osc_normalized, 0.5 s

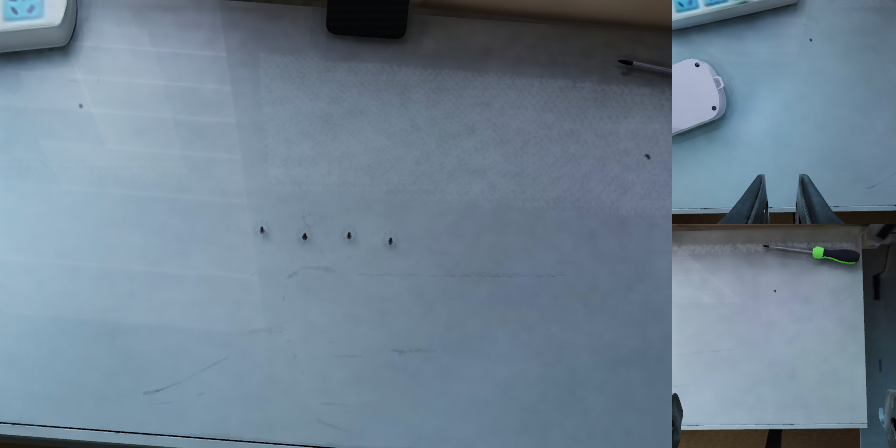R 272 -273 318, 46 1 -89, 1 -100 -1, 98. L 268 279 243, 39 0 -92, 1 -100 1, 17. Camera 2 0 718, 41 1 -91, 8 -100 3

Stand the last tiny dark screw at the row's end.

[0.000, 0.000, 0.000, 0.000, 0.000, 0.000, -1.00, 0.000, -0.001, -0.002, -0.007, 0.008, -0.001, 0.64]
